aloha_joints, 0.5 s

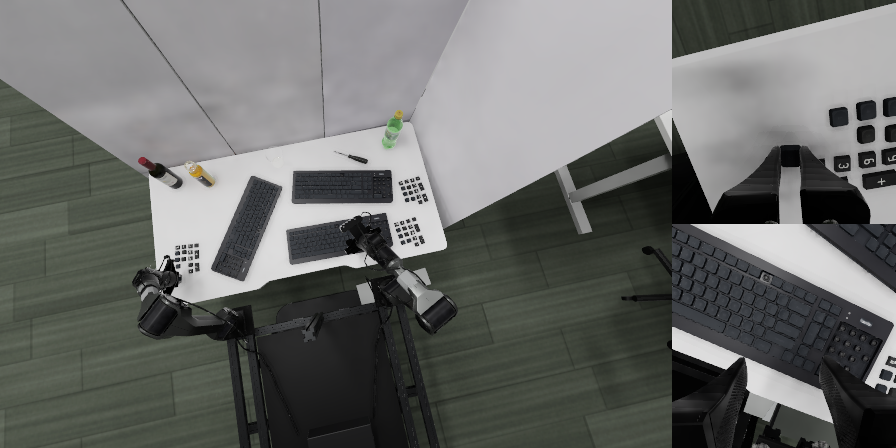R joints 27 68 -38 -4 52 5, 206 -214 140, 26 12 -96, 40 -91 0, 58. L joints 44 98 -45 -2 36 -31, 198 508 42, 6 6 -100, 98 -17 5, 15. Camera 49 -102 1230, 20 -4 -98, -19 -98 0
[0.774, 1.703, -0.788, -0.043, 0.631, -0.545, 0.15, 0.472, 1.187, -0.671, -0.066, 0.901, 0.096, 0.60]

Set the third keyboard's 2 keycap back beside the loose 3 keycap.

[0.655, 1.797, -0.950, -0.036, 0.739, -0.758, 0.10, 0.472, 1.187, -0.671, -0.066, 0.901, 0.096, 0.60]
